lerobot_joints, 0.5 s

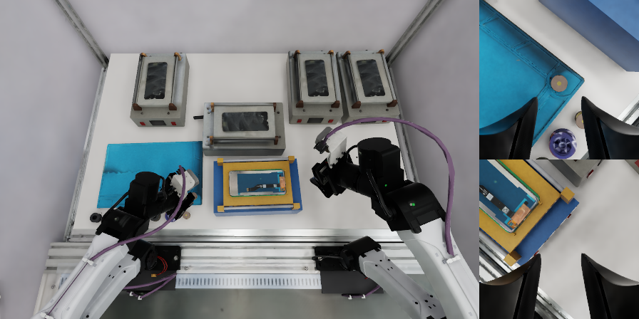R joints 20 53 54 -49 -17 -18, 214 -185 194, 51 49 -71, 70 -71 0, 45. L joints -20 43 21 -27 20 22, 179 192 62, 46 -54 -71, -76 -65 -1, 47. Camera 20 24 844, 34 0 -94, 0 -100 0
{"right_j1.pos": 19.8, "right_j2.pos": 52.9, "right_j3.pos": 53.9, "right_j4.pos": -48.9, "right_j5.pos": -16.6, "right_j6.pos": -17.9, "right_grip.pos": 53, "left_j1.pos": -20.3, "left_j2.pos": 42.6, "left_j3.pos": 20.7, "left_j4.pos": -27.3, "left_j5.pos": 19.6, "left_j6.pos": 22.0, "left_grip.pos": 55}

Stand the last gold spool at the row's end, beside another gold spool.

{"right_j1.pos": 19.8, "right_j2.pos": 52.9, "right_j3.pos": 53.9, "right_j4.pos": -48.9, "right_j5.pos": -16.6, "right_j6.pos": -17.9, "right_grip.pos": 54, "left_j1.pos": -22.6, "left_j2.pos": 49.3, "left_j3.pos": 16.8, "left_j4.pos": -15.7, "left_j5.pos": 18.5, "left_j6.pos": 20.1, "left_grip.pos": 56}
